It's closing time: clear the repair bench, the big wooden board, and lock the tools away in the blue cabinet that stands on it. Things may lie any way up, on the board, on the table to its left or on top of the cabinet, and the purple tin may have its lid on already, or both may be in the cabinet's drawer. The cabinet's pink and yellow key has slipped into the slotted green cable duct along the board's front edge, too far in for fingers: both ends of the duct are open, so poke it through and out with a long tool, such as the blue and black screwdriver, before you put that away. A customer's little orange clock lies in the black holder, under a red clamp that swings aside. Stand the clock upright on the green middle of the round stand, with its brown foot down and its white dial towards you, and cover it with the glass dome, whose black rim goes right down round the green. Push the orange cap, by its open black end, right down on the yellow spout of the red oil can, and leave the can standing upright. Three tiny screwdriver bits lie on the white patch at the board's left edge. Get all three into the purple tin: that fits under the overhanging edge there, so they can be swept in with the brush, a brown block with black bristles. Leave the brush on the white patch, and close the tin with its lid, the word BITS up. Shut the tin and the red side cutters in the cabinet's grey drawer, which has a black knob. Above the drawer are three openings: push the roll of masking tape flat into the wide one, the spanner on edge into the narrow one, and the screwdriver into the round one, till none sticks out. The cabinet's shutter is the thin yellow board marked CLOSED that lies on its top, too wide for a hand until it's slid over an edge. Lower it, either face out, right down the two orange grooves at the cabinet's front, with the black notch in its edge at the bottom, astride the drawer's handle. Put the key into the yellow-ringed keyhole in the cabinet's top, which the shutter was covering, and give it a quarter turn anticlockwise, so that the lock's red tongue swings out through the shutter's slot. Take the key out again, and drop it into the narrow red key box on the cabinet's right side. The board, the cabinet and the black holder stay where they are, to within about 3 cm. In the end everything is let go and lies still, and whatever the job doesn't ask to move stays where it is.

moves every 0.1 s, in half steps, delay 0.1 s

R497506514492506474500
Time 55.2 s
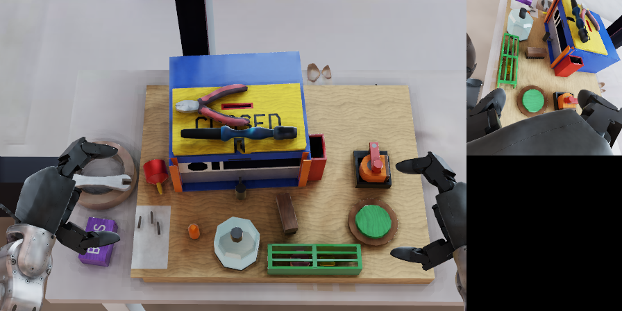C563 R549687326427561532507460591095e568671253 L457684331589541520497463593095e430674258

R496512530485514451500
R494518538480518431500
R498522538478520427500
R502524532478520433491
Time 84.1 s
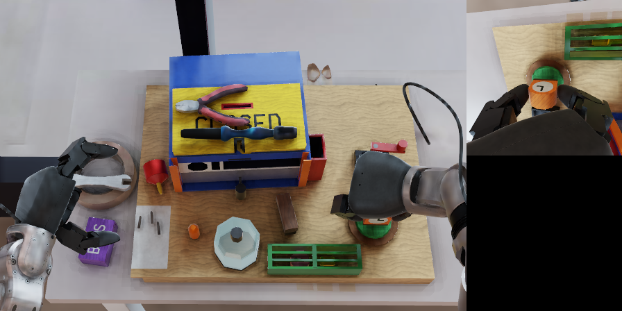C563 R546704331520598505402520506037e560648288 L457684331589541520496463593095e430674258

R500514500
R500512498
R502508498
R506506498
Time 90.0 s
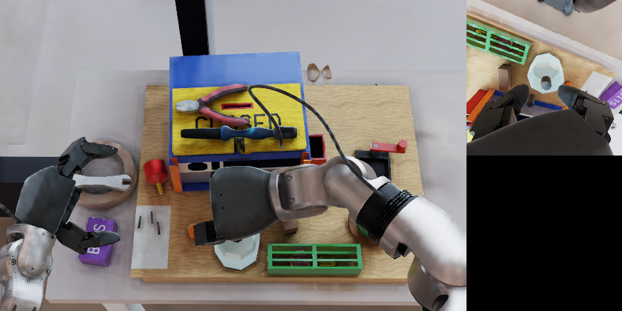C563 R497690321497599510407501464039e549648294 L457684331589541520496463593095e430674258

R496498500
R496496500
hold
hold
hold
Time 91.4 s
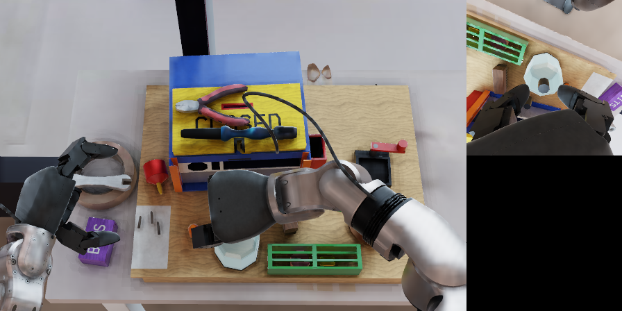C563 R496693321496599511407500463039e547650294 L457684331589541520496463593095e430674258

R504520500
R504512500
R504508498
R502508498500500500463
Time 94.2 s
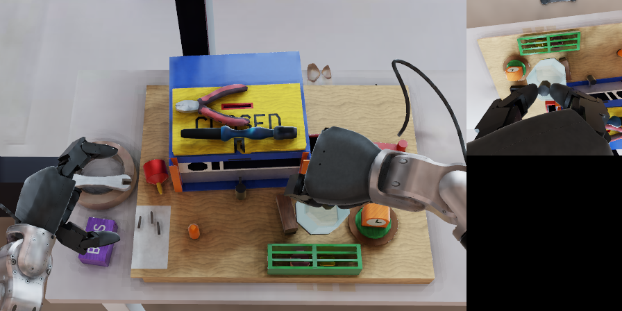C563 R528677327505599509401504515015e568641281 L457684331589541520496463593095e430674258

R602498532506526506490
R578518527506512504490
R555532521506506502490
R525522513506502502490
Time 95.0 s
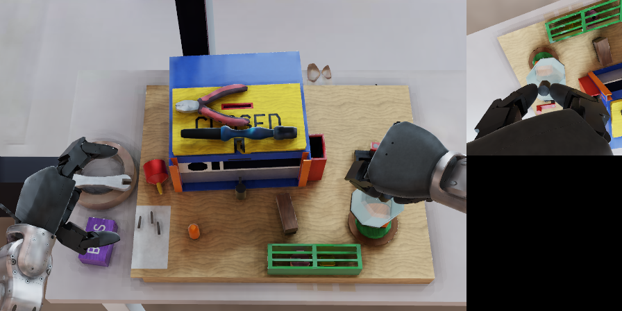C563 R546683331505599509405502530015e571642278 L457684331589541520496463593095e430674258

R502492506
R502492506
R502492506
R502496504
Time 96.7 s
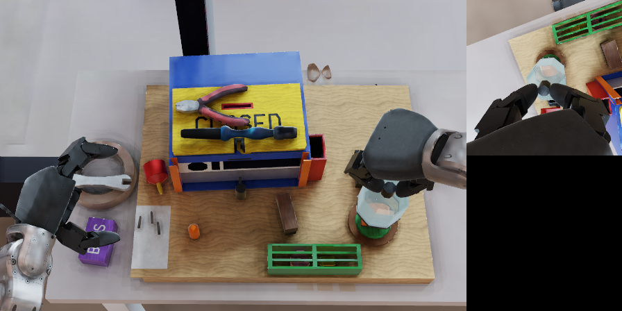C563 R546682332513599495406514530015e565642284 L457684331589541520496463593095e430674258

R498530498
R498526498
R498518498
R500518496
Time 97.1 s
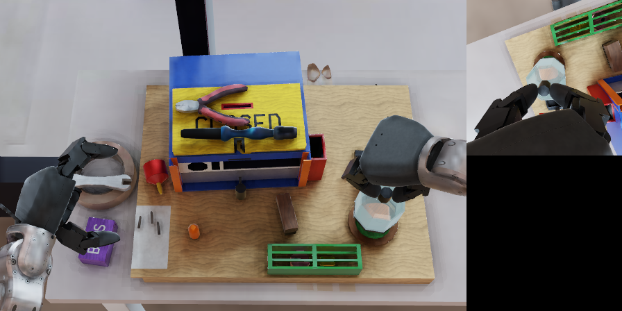C563 R546686332513599495406514530015e565643284 L457684331589541520496463593095e430674258

R500520496
R500524496
R498522498
R500516498
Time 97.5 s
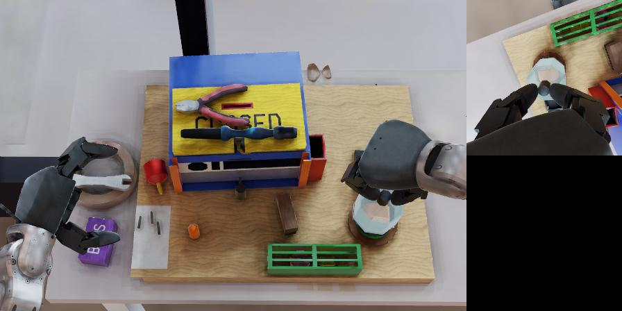C563 R546689332513599495406514530015e565644285 L457684331589541520496463593095e430674258

R500510496
R500506496
R500506496
R500504496
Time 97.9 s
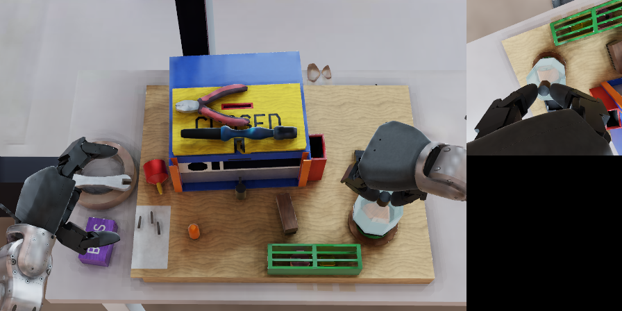C563 R546690333513599495406514530015e564645285 L457684331589541520496463593095e430674258

R498506496
R498504496
hold
hold
hold
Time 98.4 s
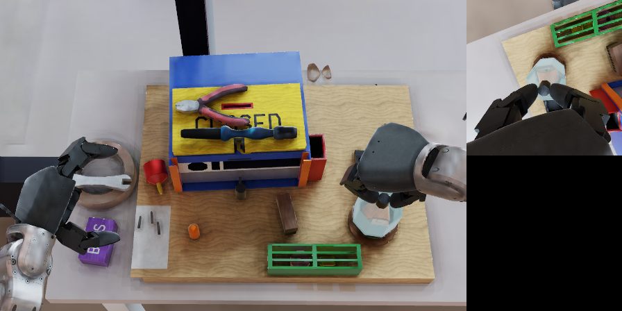C563 R546690332513599494406515529015e564645285 L457684331589541520496463593095e430674258

hold
R502504500
R502508502
R502512502
R502512502
R502512500
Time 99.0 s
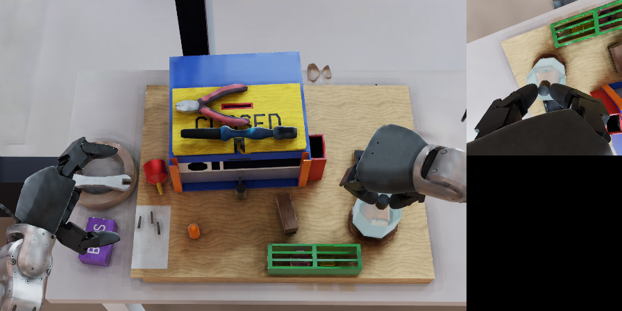C563 R546692332514599494406515529015e564646285 L457684331589541520496463593095e430674258

R502514500
R502514500
R500514502
R502514502
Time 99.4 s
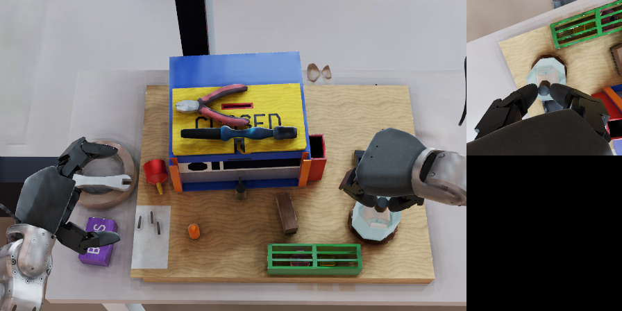C563 R546694332513599494405514529015e564646285 L457684331589541520496463593095e430674258

R500500500
R500500500500500500490
hold
hold
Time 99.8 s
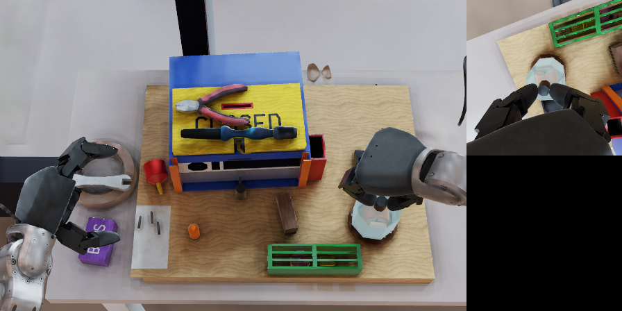C563 R546694332513599495405514529015e563647285 L457684331589541520496463593095e430674258

hold
R502502500500500500525 L505512488517506519500
R502502500500500500525 L511522475534510538500
R500502500500500500517 L517532477545516553500
R498500500500500500513 L521530485547518557500
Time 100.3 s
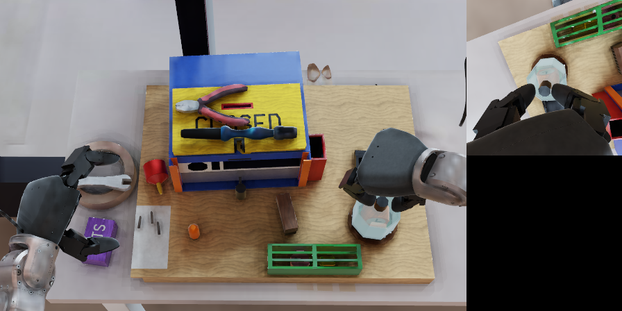C563 R546694332513599494405514529023e563647285 L457687328584549523504452588095e430675256

R498480500500500500509 L520530495547518557500
R498462500500500500508 L518534499547516557500
R496440498500506508506 L514530501535512544481
R498432498501512514506 L510522501522510531481
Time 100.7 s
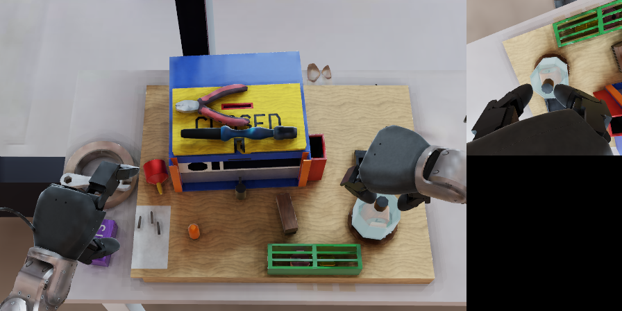C563 R547691332514599494406515530029e565645284 L460691328567566533530435570094e431675255

R508446494500530528505 L508514502513506519467
R515460491500546538505 L506512502513504515475
R519472487499556546505 L506512504513504515464
R519468491501558548505 L504512504513504515474
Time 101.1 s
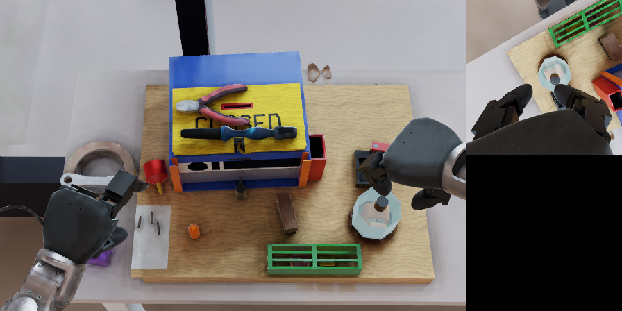C563 R551683330495599491415500553029e571643277 L461693328559571538542432560057e431675256

R518466493503558548505 L506512506513504515464
R516466493503558548505 L506512504511504515474
R522466493503558548505 L511520511524508529484
R520468493503558550505 L513528519537512544493
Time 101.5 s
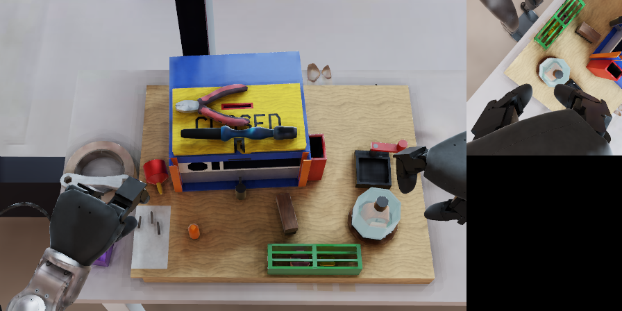C563 R556680327470595496438484577029e575642268 L462694329554573542550432554025e432676258

R521470491503558548505 L516536529543514554500
R523470491501560548505 L516540533545514557500
R523470491501560548505 L517540545545514557500
R525472490501560548505 L515540553545514557500
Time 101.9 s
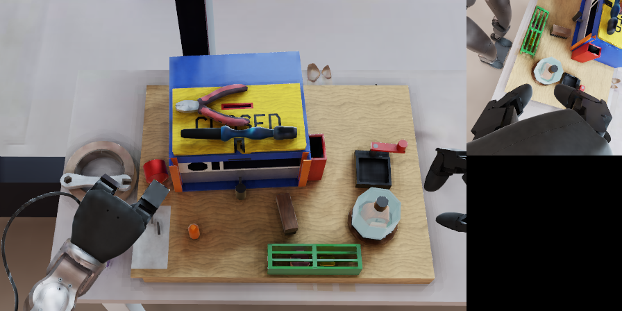C563 R561677325447584512476472593029e578638260 L465698335536573558572439531022e434677263

R516480493502538530505 L508530536528510538500
R506486500501518514505 L503522512511506521500
R500494502502504504505 L500512498502502508500
R504496502500502500505 L504502500
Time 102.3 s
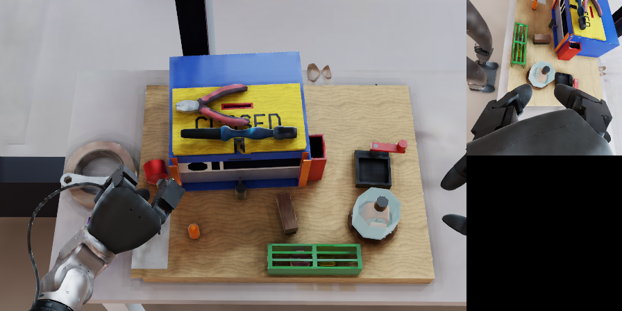C563 R562674324437574524500470595030e578635256 L467703340525569567585451519022e438678270

R504496502502502500505 L504500502
R504498500500502500505 L504500500
R504498500500502500505
R502498500500500500505
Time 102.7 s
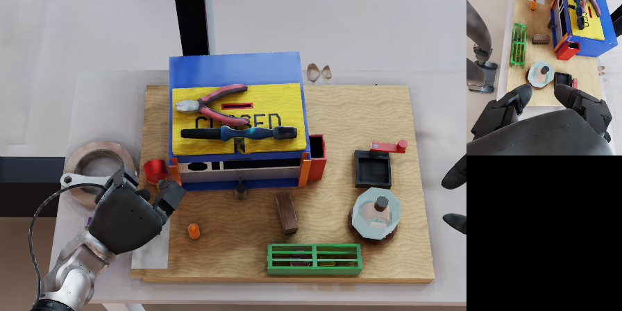C563 R563674324437574524501469595030e578635256 L467703340525569568586452518022e439678270

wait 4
L502508504
L504514506
L500522508498502500500
L498522506
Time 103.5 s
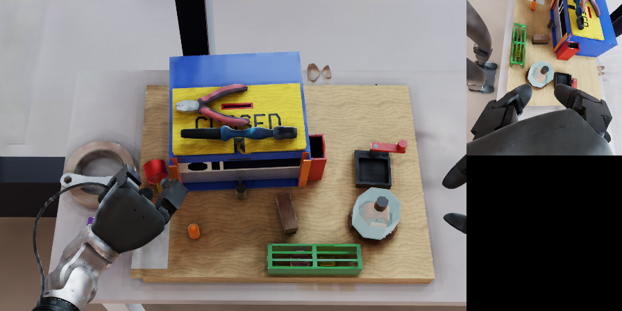C563 R563674324437574524501469595030e578635256 L468704341525568568586451517022e440678271

L498520504
L500522502
L502520504
L502518506500502500500
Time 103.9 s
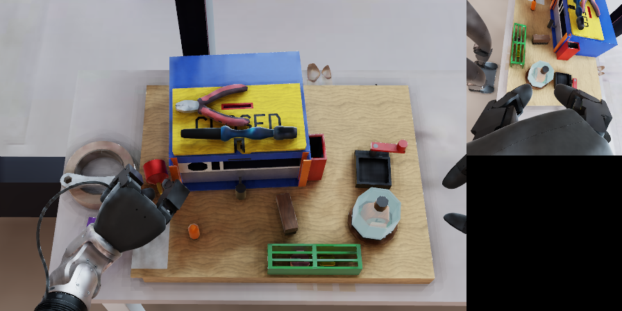C563 R563674324437574524501469595030e578635256 L468707342526569568586451516022e442678273

L500514502
L498512500
L502508500496500502481
L502504500498500500481
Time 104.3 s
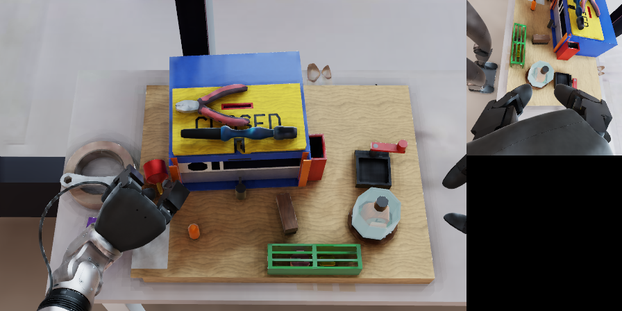C563 R563674324437574524501469595030e578635256 L468708343527568568586451515018e443678275

L502504498498500500488
L500504498
L500504498
L500504498
L500504498
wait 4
L496484498
L492466496
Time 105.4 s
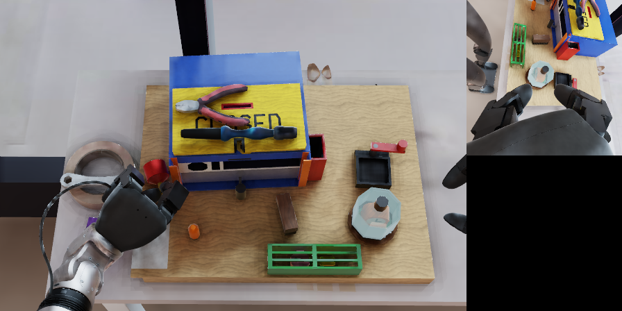C563 R563674324437574524501469595030e578635256 L468708343526569568586452516006e443678275

L481448491493496490498
L471434492491490481498
L462430496480482467498
L464434496469476458498
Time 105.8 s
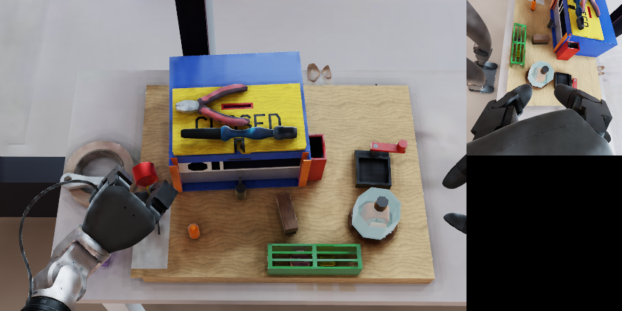C563 R563674324437574524501469595030e578635256 L464704340526574562584451523006e437676270

L466442500465472454498
L470444502465472452498
L476452507463472452498
L479454509463472454498
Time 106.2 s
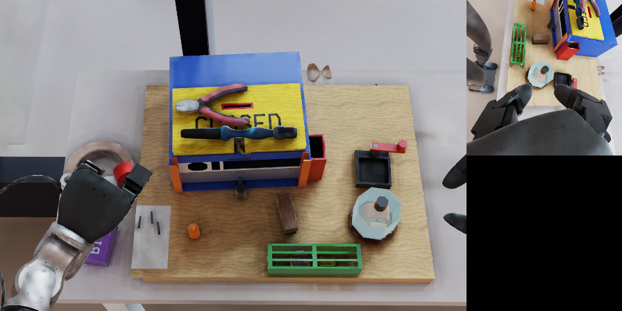C563 R563674324437574524501469595030e578635256 L459698339536580547564442550006e433675266

L483462511463472454498
L487466511463470454498
L491470515461468454498
L495472516461468454498
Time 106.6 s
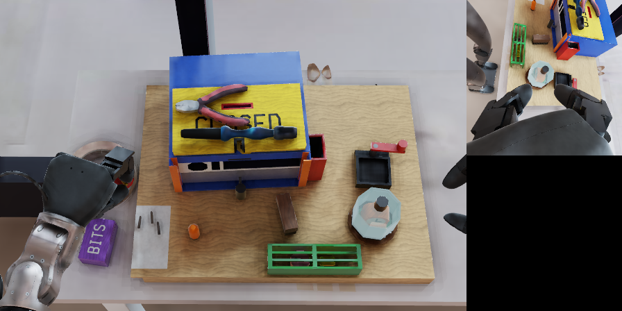C563 R563674324437574524501469595030e578635256 L457695340551580531536447577006e434676266

L499478518461470456498
L503480520461470456498
L507486522461470456498
L513492523461468456498
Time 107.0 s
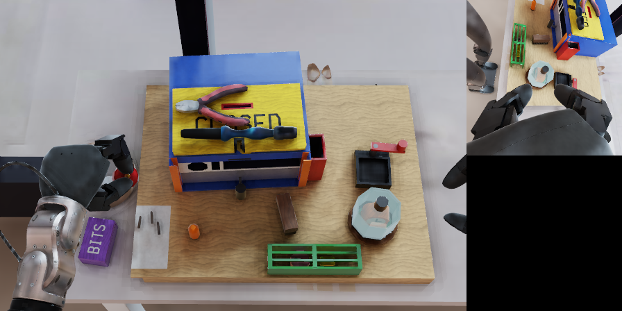C563 R563674324437574524501469595030e578635256 L458694342564573522513462591006e438677269

L522502529461468458498
L530512534459468458498
L526528527468478470498
L517544517479484481498
